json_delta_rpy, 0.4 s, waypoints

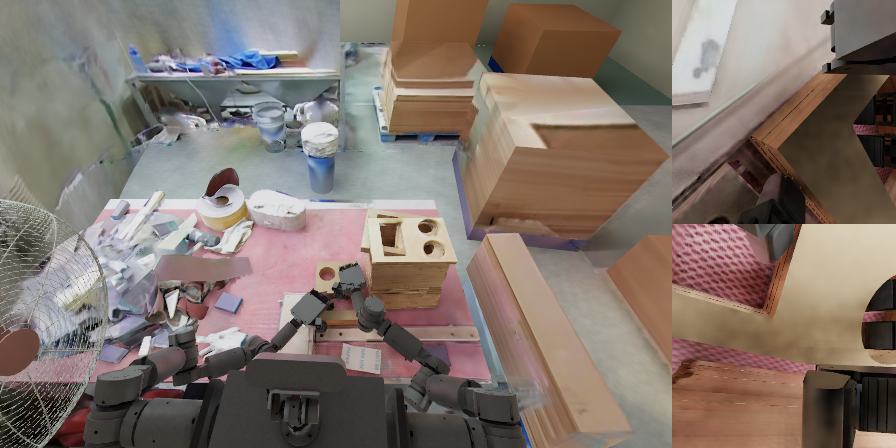R 583 -98 48, -1 -6 -100, -96 27 -1, 65, tips -59 -58 142, -80 -135 145, -56 -153 142, -6 -90 64. L 459 -5 32, -6 -31 -95, 98 -19 0, 43, tips -57 82 129, -65 136 125, -37 148 125, -11 105 33. Camera -100 -66 1216, 67 3 -74, 5 -100 1

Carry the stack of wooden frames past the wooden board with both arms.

{"right": {"position": {"x": -1.1, "y": 0.1, "z": -2.0}, "rotation": {"roll": 0.1, "pitch": 0.4, "yaw": 0.0}, "grip": 0.10, "index": {"index_x": -0.5, "index_y": -0.8, "index_z": 0.2}, "middle": {"middle_x": -0.3, "middle_y": -0.6, "middle_z": 0.1}, "ring": {"ring_x": 0.0, "ring_y": 0.1, "ring_z": -0.2}}, "left": {"position": {"x": -2.3, "y": -1.7, "z": -0.2}, "rotation": {"roll": -0.3, "pitch": 0.0, "yaw": -0.1}, "grip": 0.00, "thumb": {"thumb_x": -0.1, "thumb_y": -0.4, "thumb_z": 0.4}, "index": {"index_x": -0.1, "index_y": 0.2, "index_z": 0.1}, "ring": {"ring_x": -0.1, "ring_y": 0.0, "ring_z": -0.2}}}
